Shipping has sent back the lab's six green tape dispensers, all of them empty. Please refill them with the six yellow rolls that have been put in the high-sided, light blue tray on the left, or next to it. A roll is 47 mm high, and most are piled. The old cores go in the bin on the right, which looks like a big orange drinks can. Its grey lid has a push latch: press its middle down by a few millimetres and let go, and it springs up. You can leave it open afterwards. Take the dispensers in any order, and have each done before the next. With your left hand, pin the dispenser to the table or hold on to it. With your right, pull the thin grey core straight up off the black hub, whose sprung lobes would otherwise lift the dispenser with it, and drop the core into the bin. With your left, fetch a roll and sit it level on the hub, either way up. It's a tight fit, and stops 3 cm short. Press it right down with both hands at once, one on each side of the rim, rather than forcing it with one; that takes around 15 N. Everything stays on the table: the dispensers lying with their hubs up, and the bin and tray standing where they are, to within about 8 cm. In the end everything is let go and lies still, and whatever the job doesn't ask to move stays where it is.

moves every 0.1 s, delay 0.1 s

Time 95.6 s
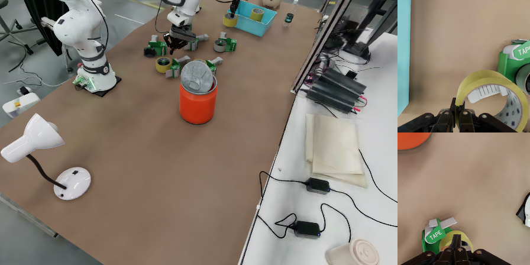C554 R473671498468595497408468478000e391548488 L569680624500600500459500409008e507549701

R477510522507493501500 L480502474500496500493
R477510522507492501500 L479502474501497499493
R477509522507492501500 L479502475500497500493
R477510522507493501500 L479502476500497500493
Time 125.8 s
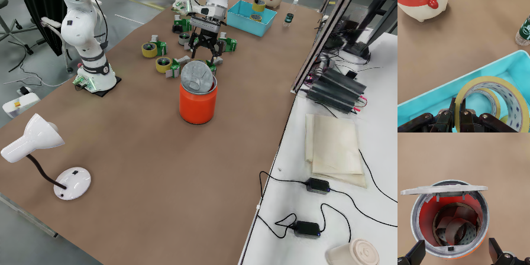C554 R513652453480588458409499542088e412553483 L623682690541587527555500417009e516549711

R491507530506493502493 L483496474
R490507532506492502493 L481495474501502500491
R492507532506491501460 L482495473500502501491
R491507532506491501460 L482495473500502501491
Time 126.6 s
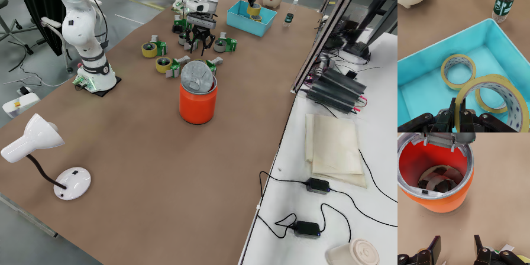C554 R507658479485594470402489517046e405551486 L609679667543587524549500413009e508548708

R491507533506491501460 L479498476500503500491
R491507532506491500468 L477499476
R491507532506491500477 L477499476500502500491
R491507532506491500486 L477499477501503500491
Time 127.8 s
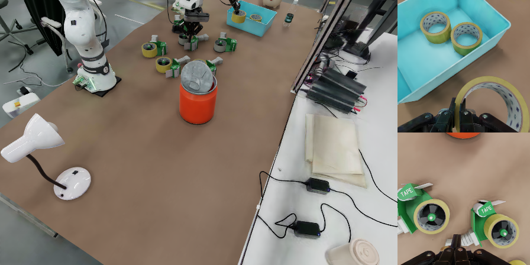C554 R498667522493599491405491472000e400550490 L578680638545588518537500407009e499548705

R492508532505491499500 L470502487500502500491
R492508532505491499500 L469502488500502500491
R492508532506490498500 L469502490500503499491
R492508532505490498500 L468502491500503499492
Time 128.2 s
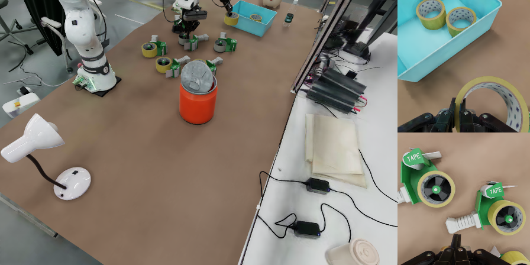C554 R495671536495600498410495457000e400550492 L566681632545588516533500406009e495548705

R492508533505491498500 L468502494500503500491
R492509533505491498500 L468502495501503500492
R492509532506490497500 L468502496501503499491
R491508531505490497500 L467502496500502499491
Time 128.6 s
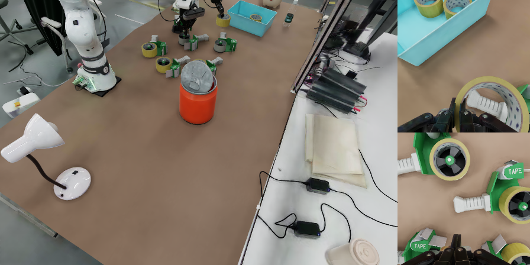C554 R491674550498600505417502444000e401551494 L552682628546588514528500404009e491548706

R492508532505491497500 L467502499500502500491
R492508533505491498500 L467502500500503500492
R493508533505490497500 L467502501500503499492
R493507532505490497500 L467502502500503499492
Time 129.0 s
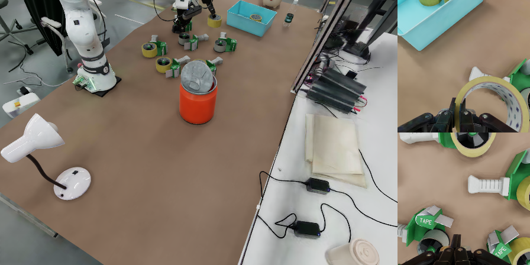C554 R488677564501599513426509433000e403551497 L538683627547588511524500403009e486549709

R492507533505491497500 L467502505
R492508532504491497500 L468501506500502500492
R493508533504490496500 L468501507500503499492
R493508534504490496500 L468502507500503499491
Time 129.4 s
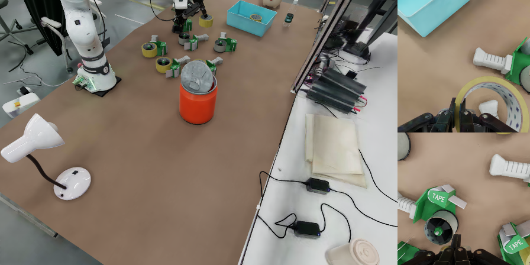C554 R485680578504598520438518424000e406553500 L524684628547587510520500402009e481549713

R493508533505491496500 L468503509500502499492
R493508533505491496500 L469502509500502500492
R492507532504491495500 L469501511500503500492
R493507533504491495500 L469502512
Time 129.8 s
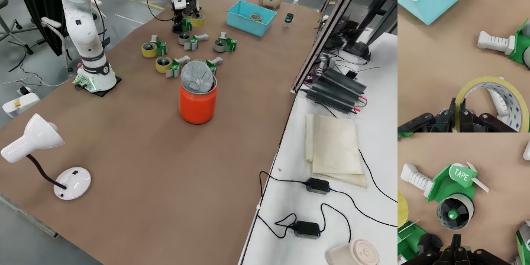C554 R482683592507596527450526417000e410556504 L510686632548587508515500401009e477550718

R493507531504491496500 L469503513500502499492
R494507528504492496500 L470503512500503499492
R496505524503493496500 L470502513
R495505523503494496500 L471503515500502499492
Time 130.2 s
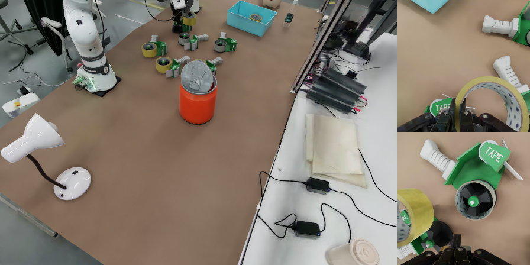C554 R479686605509594533463534414000e414559508 L496687636549587506511500401009e474551724

R496504520502495497500 L473503514
R497504516502496497500 L477503512500502499492
R498501509501497498500 L488501507
R499501506 L489500506
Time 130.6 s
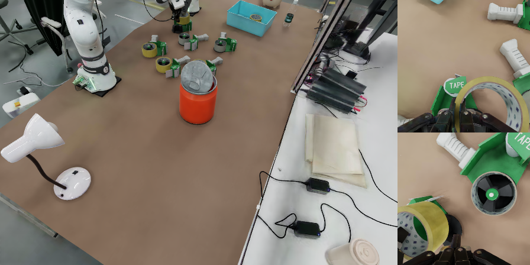C554 R477688612511592537470538412000e416561511 L486689642550587504508500400009e473552727

R499501505500498499500 L488500507
R498502507 L487501507500501500492
R499501503 L490501506
L494501504
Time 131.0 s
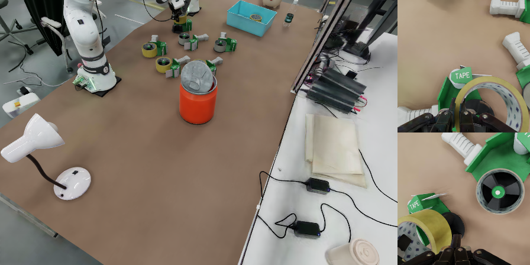C554 R477689614511592537473539412000e417562512 L481689644550587504507500400009e473552729

L493501504
L494500504
L494500504500501500492
L494500504
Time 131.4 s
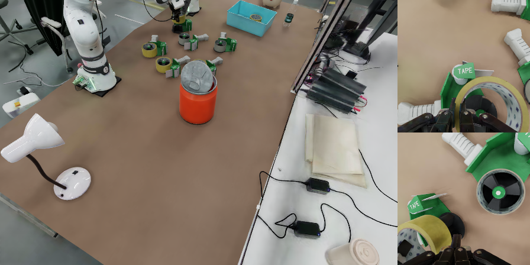C554 R477689614511592537473539412000e417562512 L478689645549587503507500400009e473552730

L494500504
L498500502
hold
hold
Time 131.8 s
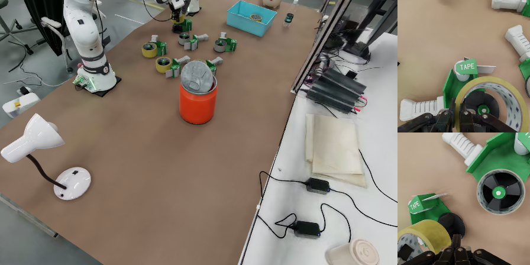C554 R477688614511592537473539412000e417562512 L477690646549587503506500400009e473552729

hold
L500508500
L500517499
L500523498
L501521498
L500516499
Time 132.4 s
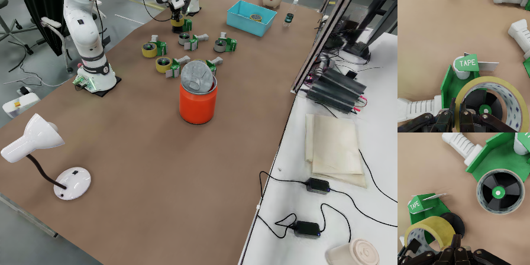C554 R477688614511592537473539412000e417562512 L477696646549587504507500400009e474551722

L499513499
L499507499
L500502499
L500500501500500499516
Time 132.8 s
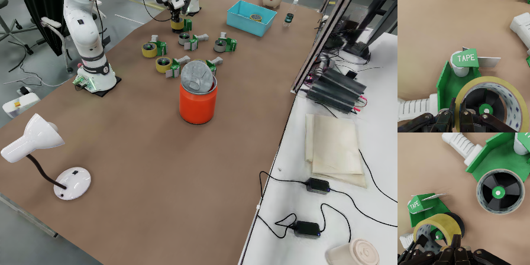C554 R477688614511592537473539412000e417562512 L477700646549587503507500400009e475551715

L500500501500500499516
L501494500500500499515
L501487499500500500506
R499503509 L499481500
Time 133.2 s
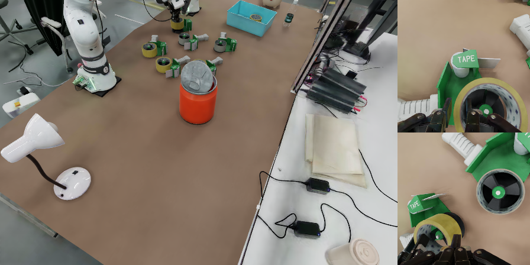C554 R477688614511592537473539412000e417563513 L477699646550587503507500400025e475551716

R498507518 L499479502499501500500
R498510525 L500484502497501500476
R500511523 L500490501495502500476
R502508517 L500497501497501500479
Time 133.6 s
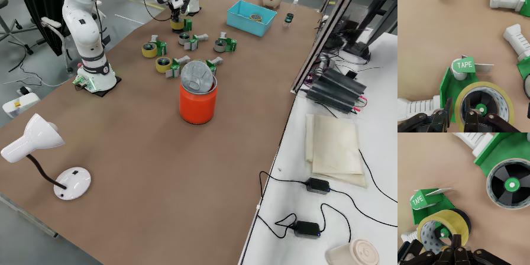C554 R476691621511592537473539412000e418565516 L476691645550586500506496400016e473552728

R501506513 L500500501499500500489
R501507507 L500504500
R501508503 L500508500
R502510501 L500511500
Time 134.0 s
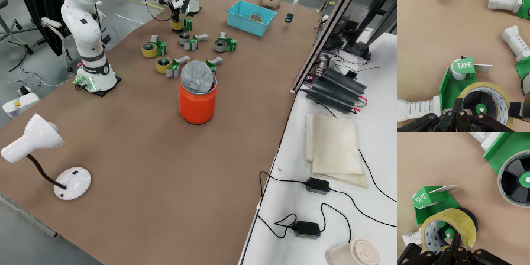C554 R475694625511592537473539412000e420568520 L476692646550586498505495400000e472553731

R502511502 L500512500
R501513502 L500513500
R500515501 L499513500
R500512501 L499510500
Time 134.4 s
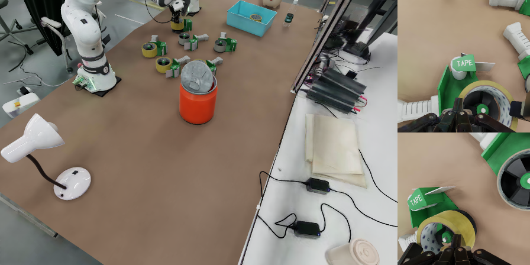C554 R476697625511592537473539412000e421570521 L476696646551586498505495400000e472552726

R501509502 L500508500
R501508501 L500508500
R501510501 L499509500
R501509501 L499508500
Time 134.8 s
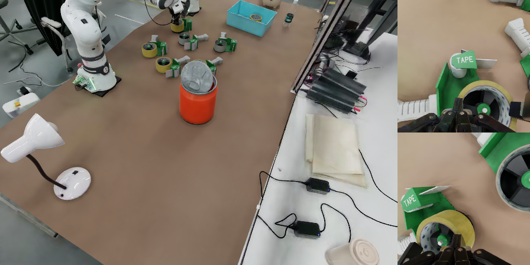C554 R476701625511592537473539412000e422572522 L476699646551586498505495400000e472552721

R501508501 L499506500e505498488
R500507500 L499505502e505498491
R500507500 L500504503
R499507499 L501503504
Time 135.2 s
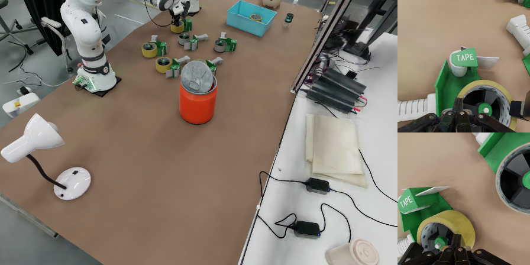C554 R476702626511592537473539412000e423573523 L476701646550586498505495400000e473551717

R499506499 L501503504
R499505499 L500502503
R500504499
R500504499
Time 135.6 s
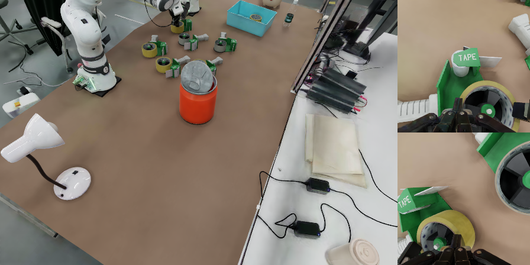C554 R476703625511592537473539412000e423573523 L477702647550586498505495400000e473551717

R500504499
R500504499
R500503499
R500503499
R500503499
R500503499
R500503499
R500503499
R500503499
R500503499
R500503499 L501501501
R500503499 L501502502
R500503499 L501502502
R500503499 L501502502
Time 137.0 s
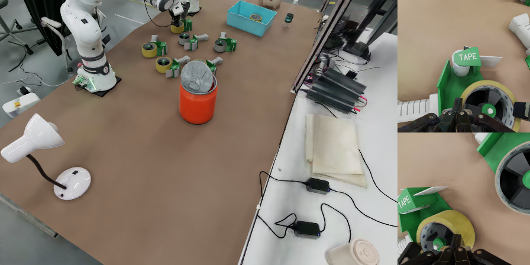C554 R476703625511592537473539412000e423573523 L477702647550586497505494400000e473551717

R500503499 L501502502
R500503499 L501502502
R500503499 L501502502
R500503499 L501502502
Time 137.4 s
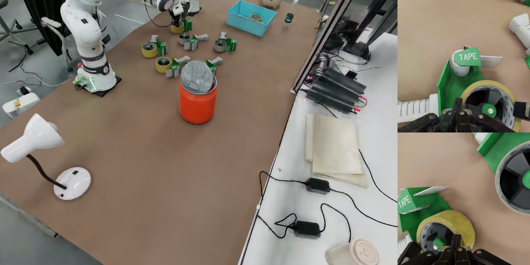C554 R476703625511592537473539412000e423573523 L477702647551586497505494400000e473551718

R500503499 L501502502
R500503499 L501502502
R500503499 L501502502
R500503499 L501502502
R500503499 L501502502
R500503499 L501502502
R500503499 L501502502
R500503499 L501502502
R500503499 L501502502
R500496496 L501492504
R501489492 L501483506501500501500
R503485482498497499515 L506481502500501505500
R505483476497495497515 L511485496499501509500
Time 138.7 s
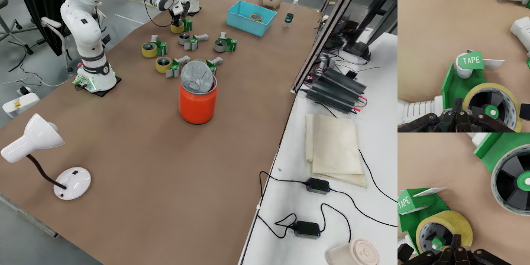C554 R476701623511592536474538411001e422571522 L477698648549587498505495400000e474551723

R505487473496494496540 L519495492500500513500
R504490472495493495540 L519499489500500513500
R504494476494492495540 L520500483500501513500
R505496480494492494540 L520500480500501513500
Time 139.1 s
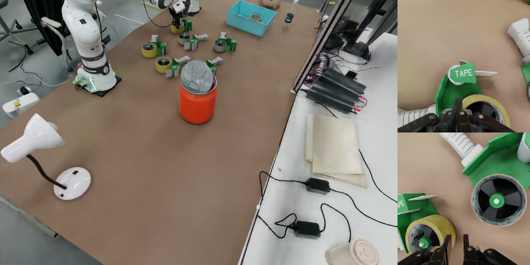C554 R478697612513594531485533407025e419565516 L484696645535594497506494400000e478551729

R504498486494492495540 L520500475500500513500
R504498487494492495540 L520500473500500512500
R505497489493492495540 L518500471499501511500
R505498490494493495533 L517500472499501511500
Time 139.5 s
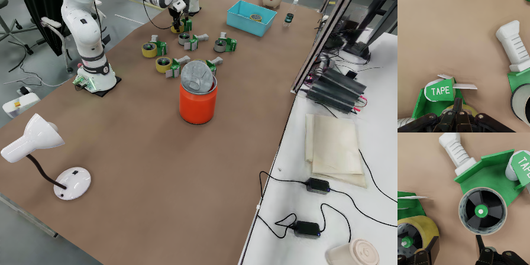C554 R479697605517596524499525403060e416563515 L493696635518598496506495400000e485549720

R504499492494493496524 L517500472499501511500
R506498493494493496516 L518499470500501512500
R508497493494493497507 L517499470500501512500
R507497494495493497500 L515500470500501512500
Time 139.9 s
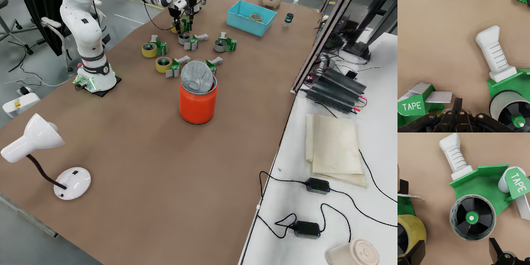C554 R481697601520596517511515402088e415563515 L500697624502600495506494400000e493548709

R508498494495494497500 L512499472499500511500
R509498495495495497500 L510499474499500510500
R506497499497497498500 L506499484500501506500
R507498501498497499500 L504499485500501505500
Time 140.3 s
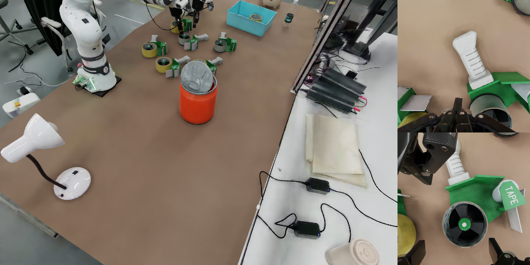C554 R484697598522597512520508402088e415563516 L505697613488599494507495400000e500549700

R508500500498497499500 L502499484499501505500
R510499500498498498500 L504499484499500506500
R509498501498498498500 L503500487500500504500
R506498501498498499500 L502499489500501503500
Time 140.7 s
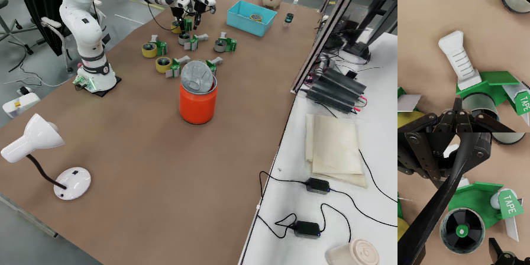C554 R487697598524597510524504403088e416564516 L506697608482598493507495400000e503550695

R506498501499498500500 L501499490500501503500
R506499501499498499500 L502499491500500503500
R504499501 L502499494
R504499501499499499500 L502499493499500503500
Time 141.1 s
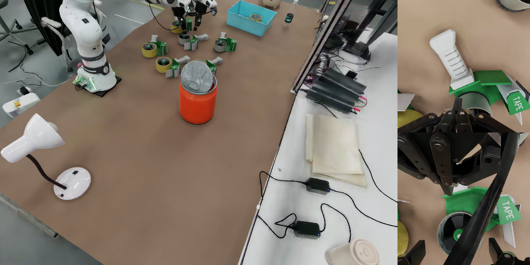C554 R488697597524597508526502404088e416564517 L506697605478597494507495400000e505551692

R505498500499498499500 L503499493499500503500
R505498499 L503499492500501503500
R503498500 L502499495
R502498501 L502499497
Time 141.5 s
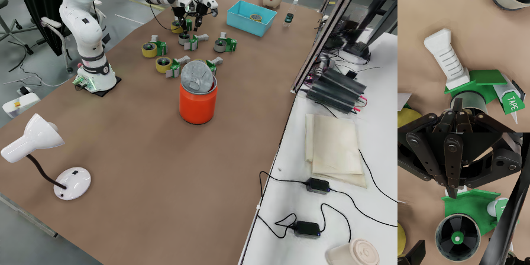C554 R489697597525597508528500404088e417564517 L506697603475597493507495400000e506552691

R501498502 L503499499
R501498502 L502499499
hold
hold
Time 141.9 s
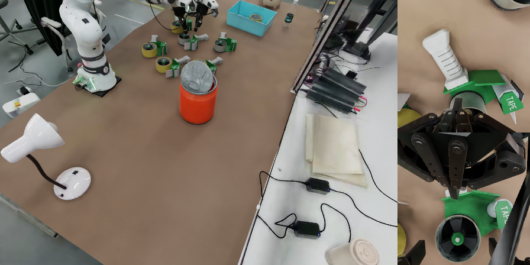C554 R490696597525596508528500404088e417564517 L507697602475597494507495400000e507552691

hold
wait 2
R500506500 L501509497
R500511500 L502517494
R501520501 L502520495
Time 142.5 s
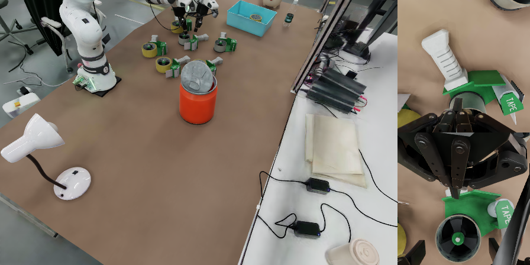C554 R490698597525597508528501404088e417565517 L507699602475597494506495400000e507553689

R502523502 L501515498
R502523502 L500507500
R501520501 L500505500
R502515500 L499504501
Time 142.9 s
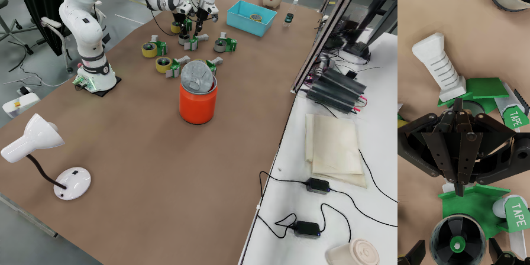C554 R489707598524597508528501404088e420569521 L508704601475597494506495400000e510555684

R501512500 L499503502
R501507501 L498503502
R501504501 L498503502
R502501500 L498503502
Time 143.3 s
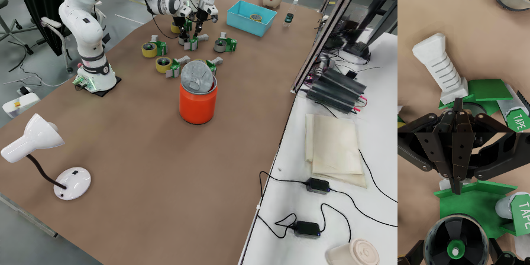C554 R489711598524597508528501404088e422571523 L507705602475597494506495400000e510555684

L499502503
R501501500499500500469 L499502503
R500501500499500500469 L499503503
R500501500499500500472 L498504504
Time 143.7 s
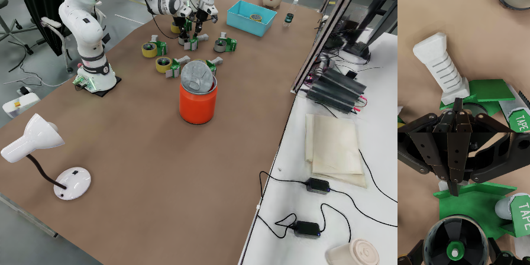C554 R490711597525597508528500404083e422572523 L507706602475597494506495400000e510555684

R500501500500500500477 L498504504
R500497500500500500477 L498504504
R500493500500500500477 L498504504
R500487500 L498504504
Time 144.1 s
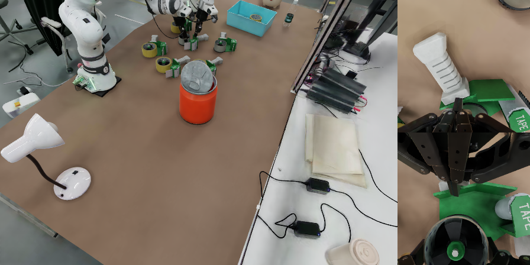C554 R490711598525597507528500404081e422571523 L507706602475597493506495400000e510555684

R500480500 L498504504
R500472500 L498504504
R500470500 L498504504
R500471500 L499502502
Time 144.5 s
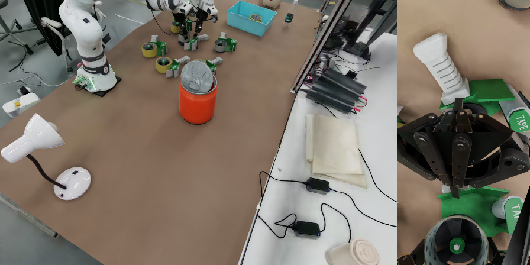C554 R490704598525597507528500404081e420568520 L507706603475597493506495400000e510555684

R500476499 L500501501
R498485498 L500500500
R499486499 L503489501
R498483498 L507477502
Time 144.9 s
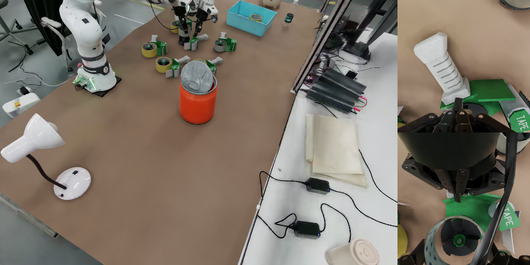C554 R490696598525597508528500404081e417564517 L507706603475597493506495400000e510555684

R498488498 L506480503
R498496498 L501493503
R499502499 L498505501
L499503499
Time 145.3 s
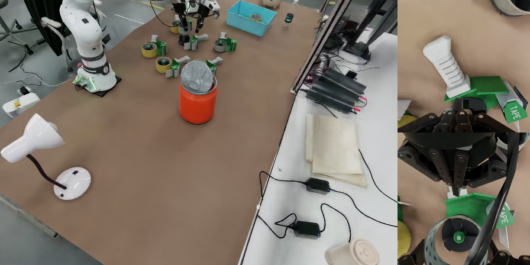C554 R490692598525597507528500404081e415563515 L509700603475597494506495400000e508553689

hold
hold
hold
hold
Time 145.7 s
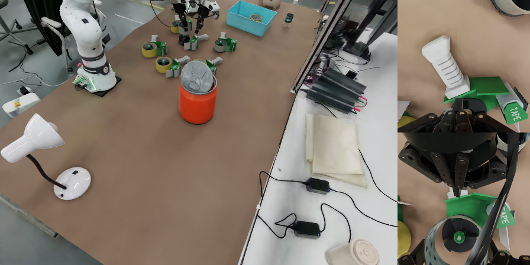C554 R490692598525597507528500404081e415563515 L509700603475597494506495400000e508553689

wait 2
R502497490500504501490 L507492503
R504494479500509502490 L514485505
R507490470500512503490 L524481510500502500500
R507490468500514503490 L527485512499504499500
R507491468500514503490 L529492514499506498514
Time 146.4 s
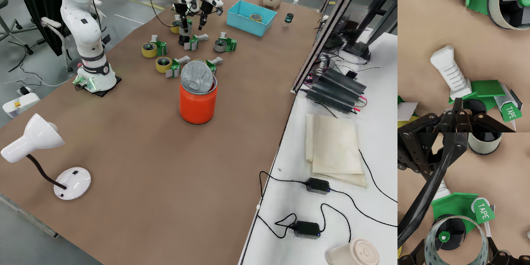C554 R492689588522597504514501401081e414560511 L516694605476597493505494400000e507551693

R507491468499514503490 L529495515499507498500
R506491468499514503490 L530496515499507499525
R507490469499514503490 L531496515499507498515
R507491468500514503490 L530497515499508498514
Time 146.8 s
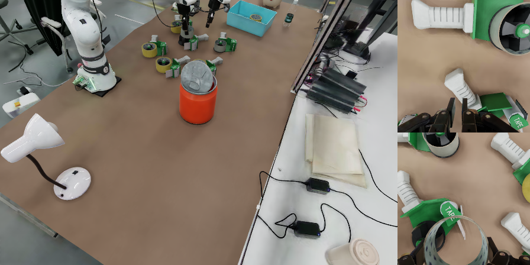C554 R495685575518598499492500400081e411557506 L529692611478597494495492400019e508550697

R507491468499515502490 L530497515499508498506
R507491468499515502490 L531497515499507499500
R507491469499514502490 L531496514500507498500
R508491468499514502490 L529496514500508498500
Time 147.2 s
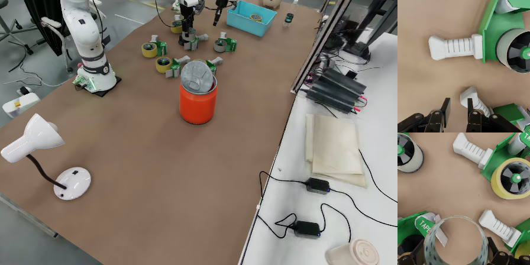C554 R498681561513599495470499404081e409555502 L542691617481598494484491402029e509550700

R508491467498514501490 L529496514499508498500
R507490469498514501490 L530496515499507499500
R507490468498514501490 L531496515500507499500
R508490468498515501490 L531496514500508498500
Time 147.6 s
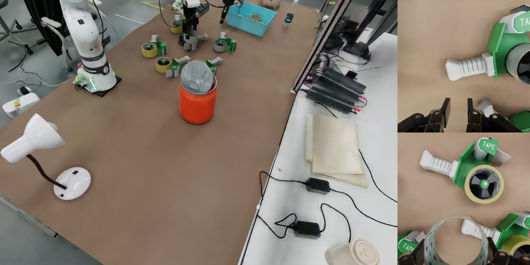C554 R501677547509599490451496413081e407553498 L554689623483598495473491404029e511550701

R508491469497515501490 L531497513499508498500
R508491469497514501490 L530498514499507499500
R509490468497514501490 L530498514500507499500
R509490467497514500490 L531497514500508498500
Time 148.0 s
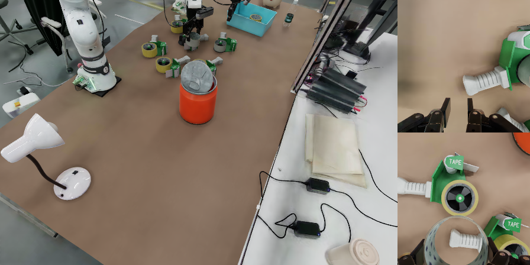C554 R504673533504599485433492426081e406552495 L567688629486599496462491408029e513550702

R508490468497514500490 L530497513500508498500
R508490468496514500490 L531497514500507499500
R509490467496514500490 L531498514500507499500
R510490468496514500490 L531498514500508499500
